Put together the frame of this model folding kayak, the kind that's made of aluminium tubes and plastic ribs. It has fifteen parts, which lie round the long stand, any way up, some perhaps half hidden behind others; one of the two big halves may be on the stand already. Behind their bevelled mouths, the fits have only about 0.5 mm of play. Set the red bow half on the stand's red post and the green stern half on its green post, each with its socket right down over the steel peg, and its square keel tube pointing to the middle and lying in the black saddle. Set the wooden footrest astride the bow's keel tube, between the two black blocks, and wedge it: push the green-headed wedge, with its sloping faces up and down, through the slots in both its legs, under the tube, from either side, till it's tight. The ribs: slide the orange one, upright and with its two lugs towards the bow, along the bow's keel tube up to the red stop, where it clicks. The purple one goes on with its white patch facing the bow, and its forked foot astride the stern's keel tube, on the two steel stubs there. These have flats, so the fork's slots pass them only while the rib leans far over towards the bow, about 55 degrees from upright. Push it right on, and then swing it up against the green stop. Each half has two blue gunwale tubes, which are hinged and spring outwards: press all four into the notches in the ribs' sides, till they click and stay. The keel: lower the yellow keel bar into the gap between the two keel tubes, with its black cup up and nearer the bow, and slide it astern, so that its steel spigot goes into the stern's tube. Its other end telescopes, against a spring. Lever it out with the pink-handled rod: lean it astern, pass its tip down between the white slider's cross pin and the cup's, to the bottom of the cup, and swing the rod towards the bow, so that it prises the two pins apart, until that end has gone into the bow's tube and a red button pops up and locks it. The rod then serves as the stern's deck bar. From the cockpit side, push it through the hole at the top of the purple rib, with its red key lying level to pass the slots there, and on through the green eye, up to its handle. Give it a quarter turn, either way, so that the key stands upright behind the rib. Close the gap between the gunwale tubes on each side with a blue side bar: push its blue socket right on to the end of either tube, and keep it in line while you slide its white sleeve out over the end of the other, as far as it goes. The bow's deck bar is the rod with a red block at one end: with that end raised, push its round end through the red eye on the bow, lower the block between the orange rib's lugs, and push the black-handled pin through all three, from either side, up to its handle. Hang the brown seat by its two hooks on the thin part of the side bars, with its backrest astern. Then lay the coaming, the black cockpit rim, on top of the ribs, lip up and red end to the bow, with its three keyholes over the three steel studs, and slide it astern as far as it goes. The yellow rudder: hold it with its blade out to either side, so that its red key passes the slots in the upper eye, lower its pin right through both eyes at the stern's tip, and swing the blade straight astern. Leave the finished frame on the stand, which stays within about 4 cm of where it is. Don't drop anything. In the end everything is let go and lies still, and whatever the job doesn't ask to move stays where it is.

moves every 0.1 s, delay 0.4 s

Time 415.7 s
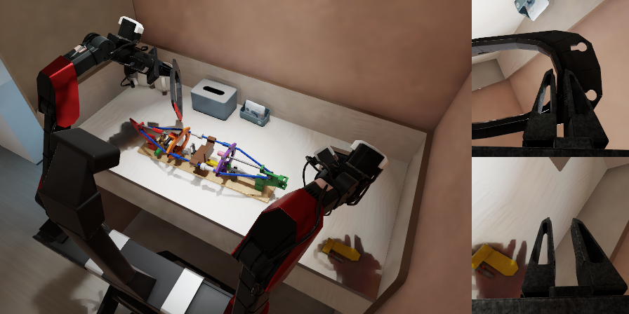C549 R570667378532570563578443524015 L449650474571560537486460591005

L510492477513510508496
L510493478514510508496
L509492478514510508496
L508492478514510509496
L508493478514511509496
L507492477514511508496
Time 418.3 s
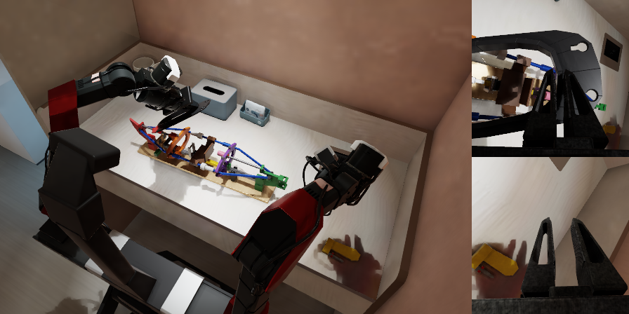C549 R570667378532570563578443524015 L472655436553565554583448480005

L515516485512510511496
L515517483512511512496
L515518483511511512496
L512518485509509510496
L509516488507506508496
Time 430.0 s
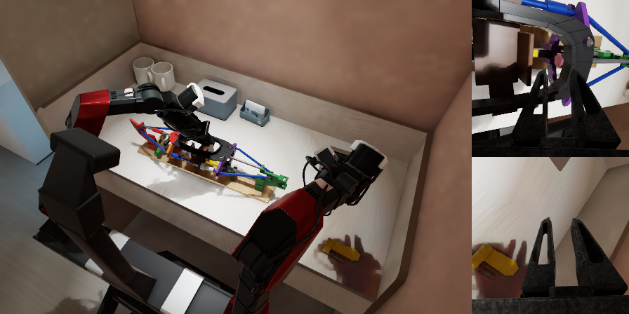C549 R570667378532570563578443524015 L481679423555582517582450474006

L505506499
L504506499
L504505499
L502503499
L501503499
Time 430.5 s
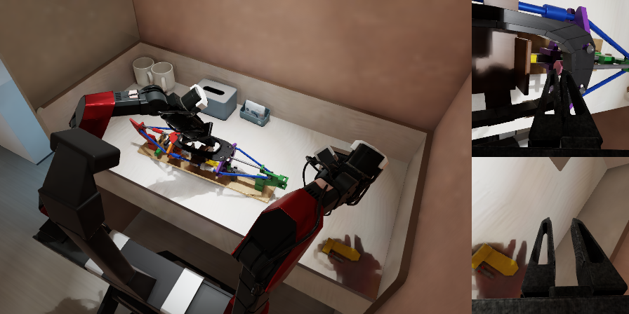C549 R570667378532570563578443524015 L483682424555582517583450473000

L501502499
L501502499
L501502499
hold
hold
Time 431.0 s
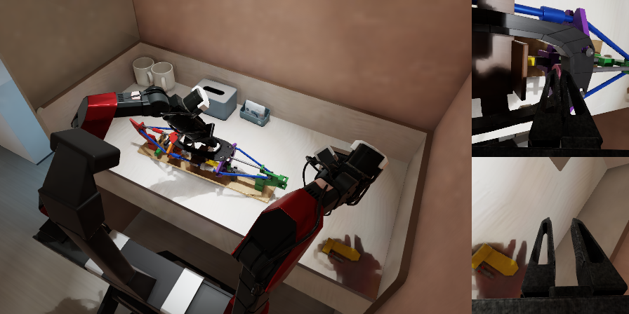C549 R570667378532570563578443524015 L484683424555582517582450473000

hold
L501501498
L502502497500501501500
L504502496
L505501497
L506500497
L505500497
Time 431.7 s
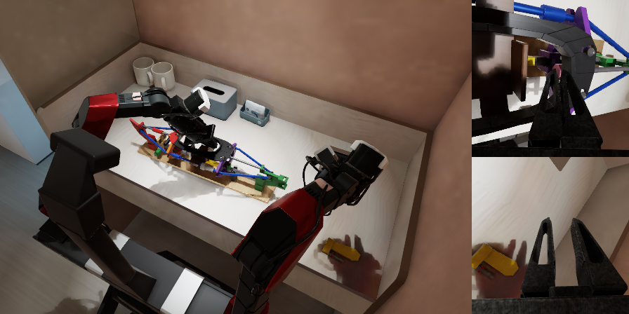C549 R570667378532570563578443524015 L484683424555582517582450473000

L505500497
L506500497
L507500496
L508500495
L500500500500500500500
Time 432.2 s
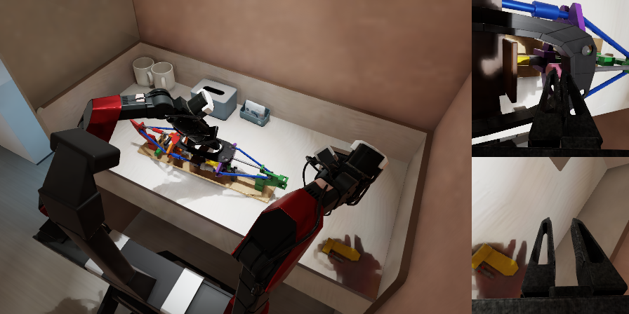C549 R570667378532570563578443524015 L486684423554583517583452472000

hold
hold
L501498499
L501499500
hold
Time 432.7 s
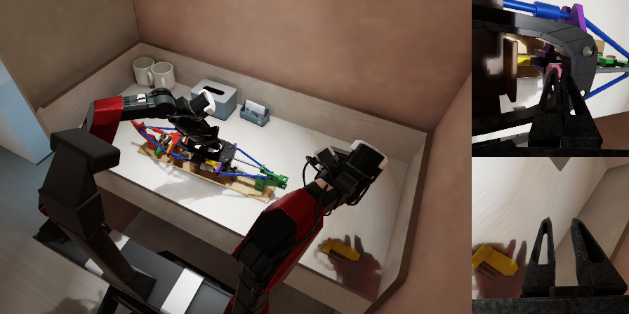C549 R570667378532570563578443524015 L486684423552583518584453473000

R498506497494498499540 L496494500
R495513494488496498540 L490488501
R494517493484495498540 L486481499502501499500
R493518494483495498522 L484478497504501498500
R493519494483495498509 L485481495508503497500
R493520494483494498500 L487484495512505495500
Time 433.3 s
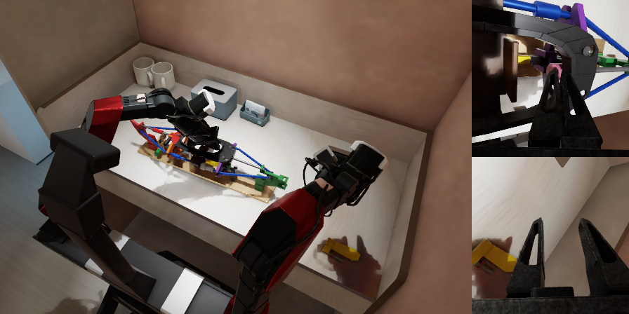C549 R570669376533575558577443530049 L486682422553583517583452472000

R493520493483494499500 L489488492514507494500
R493519493482494499500 L490490492515507494500
R493519493482494498500 L491492492515507494500
R493519493483494498500 L491492492515508494500
R492521492482494499500 L490492492515508493500
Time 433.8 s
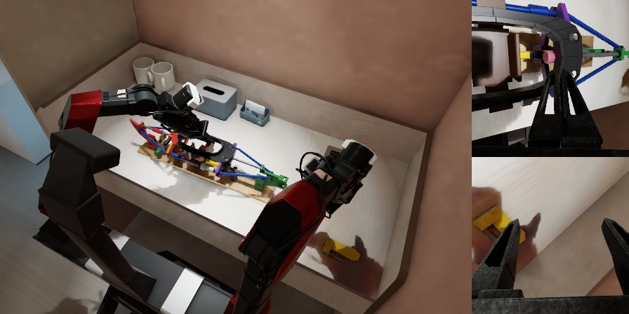C549 R567678372532587536571452552070 L481673421562574526576451458000

R492522491481494499500 L490492493515507493500
R492522492481494499500 L491492493515507493500
R492522492482494499500 L492492493515508493500
R492521492482494499500 L491492493515508493500
R492521491481494499500 L491492494514507494500
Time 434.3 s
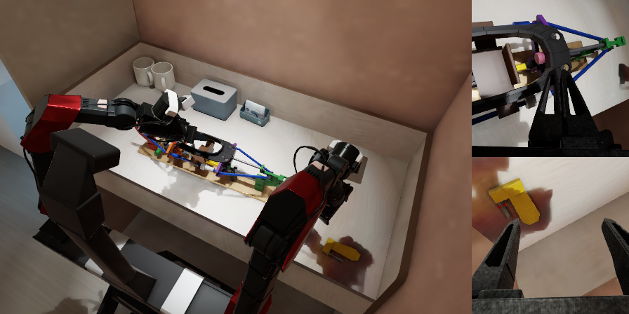C549 R565687367535593511563468570070 L478668417575557534562457435000

R494522492483494499500 L491493493514507494500
R495522493485495499500 L492493493514507493500
R497515496491497499500 L494497496509504496500
R498512498495498500500 L495498497507503497500
R500511498496498500500 L495496496508504497500
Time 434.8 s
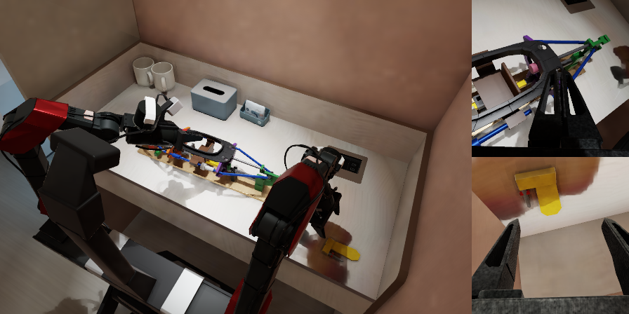C549 R563696362539591486556489582070 L475662413586537535546471416000

R501511498496498500500 L495496496507504497500
R501510498497499500500 L496497497506503497500
R501508498 L496498498507503497500
R502507498 L495497497508503497500
R502507498 L495496498507503497500
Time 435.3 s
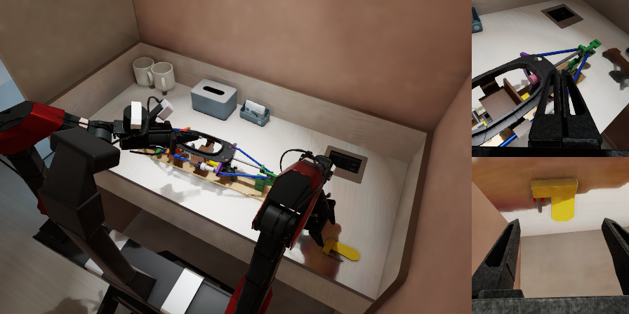C549 R562703360540589477553498585070 L473659411591524532537482409000

R502505499 L496497498506503497500
R501502499 L496498499505502498500
L497501500
L498501502
L499501502
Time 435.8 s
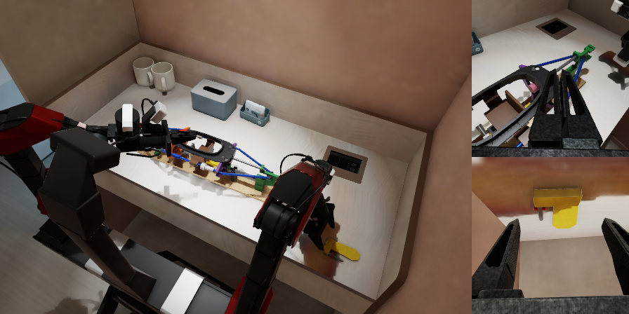C549 R563706359540588476553499585070 L472657409595514529530492405000

L499501502
L499501502
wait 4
R502506498
R503512497
R502510496
R502509497
R503509497
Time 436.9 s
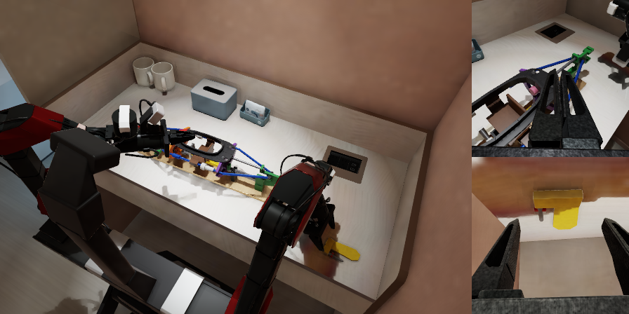C549 R563706359541588476552499585070 L472656409595513528529493405000

R502510497
R501507497
R502507498
R503507498499500501500
R502507498
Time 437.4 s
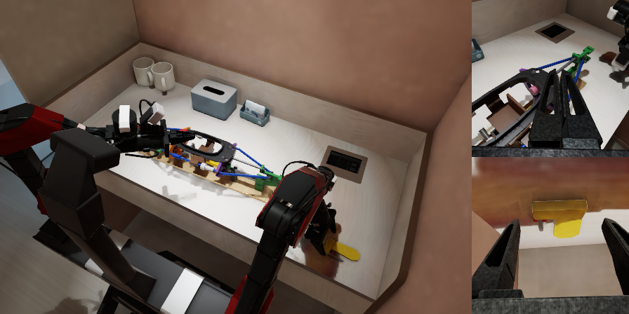C549 R565711358541588476552499585070 L472656409595513528529493405000

R501505498
R501504499
R501503499
R500502500
hold
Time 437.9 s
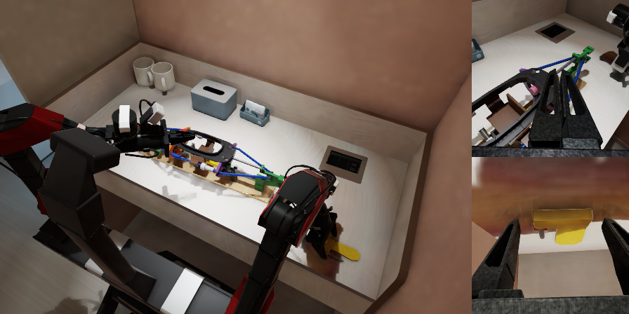C549 R566714357540588476552500585070 L472656409595513528529493405000

hold
hold
R500501500500500500460 L500500500500500500525
R500501500500500500460 L500500500500500500525
R500500500500500500460 L500500500500500500517
R500500500500500500460
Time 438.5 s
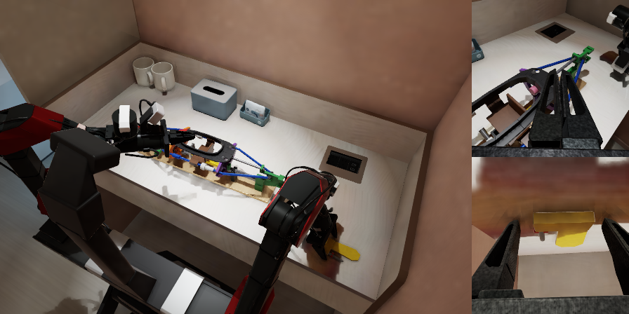C549 R566714357540588475552500585070 L472656409595513528529493405000

R500500500500500500460
R500500500500500500460
hold
R499490502501500500490
R498481503502501500490
